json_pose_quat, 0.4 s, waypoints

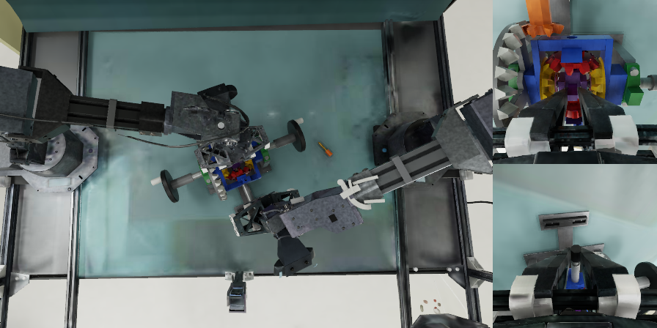R -153 -42 105, 9 26 -96, -37 90 21, 13. L -35 7 121, -4 1 -100, 36 -93 -2, 12. Camera -161 -10 797, 16 -2 -99, -2 -100 2
{"right": {"position": [-0.153, -0.042, 0.105], "rotation": [0.067, -0.183, 0.974, 0.119], "gripper": 0.013}, "left": {"position": [-0.035, 0.007, 0.121], "rotation": [0.007, -0.983, -0.184, 0.022], "gripper": 0.012}}

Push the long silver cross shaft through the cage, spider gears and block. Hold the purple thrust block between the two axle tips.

{"right": {"position": [-0.151, -0.040, 0.107], "gripper": 0.000}, "left": {"position": [-0.036, 0.007, 0.121], "rotation": [0.007, -0.983, -0.184, 0.023], "gripper": 0.027}}
